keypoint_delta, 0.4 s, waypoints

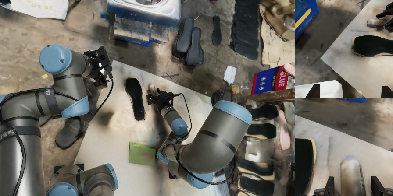R 342 935 175, -18 67 72, 97 0 25, 57. L 40 732 209, 47 87 17, 34 0 -94, 88. Camera 955, 31 94 13, 95 -31 0

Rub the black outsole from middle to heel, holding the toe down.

R500487499496506494505506496 L500500500500500500500500500
